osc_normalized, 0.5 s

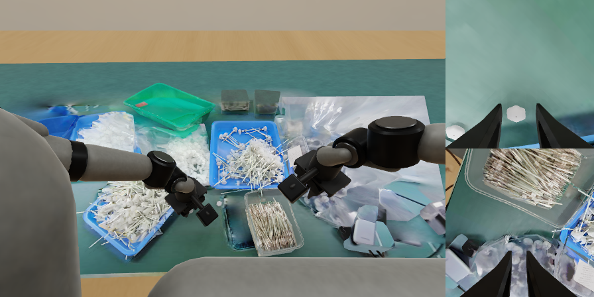R 360 -147 166, 4 2 -100, 84 54 4, 14. L 394 162 12, -1 0 -100, -70 71 1, 32. Base. Camera 64 61 621, 70 0 -72, 0 -100 0

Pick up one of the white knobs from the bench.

[-0.028, 0.084, -0.060, -0.013, 0.020, 0.461, 0.67, 0.005, -0.015, -0.015, -0.009, -0.007, -0.001, 0.81, 0.000, 0.000, 0.000]
